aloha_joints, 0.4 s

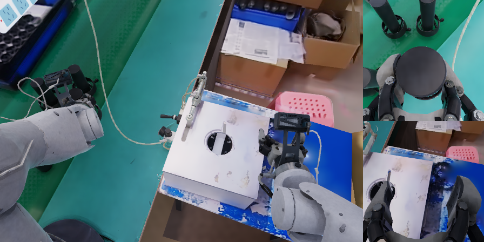R joints 72 -72 -57 -127 83 33 -17, 485 -98 315, 89 15 -43, 17 -98 1, 85. L joints 115 68 -74 -117 -99 19 23, 465 520 238, 61 57 -55, 68 -73 0, 52. Camera 116 56 911, 48 15 -87, 30 -95 0
[2.004, 1.190, -1.291, -2.035, -1.724, 0.331, 0.406, 0.41, 1.259, -1.250, -0.996, -2.221, 1.453, 0.570, -0.299, 0.67]

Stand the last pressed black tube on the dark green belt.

[2.202, 1.136, -1.333, -1.808, -1.868, 0.410, 0.424, 0.09, 1.259, -1.250, -0.996, -2.221, 1.453, 0.570, -0.299, 0.68]
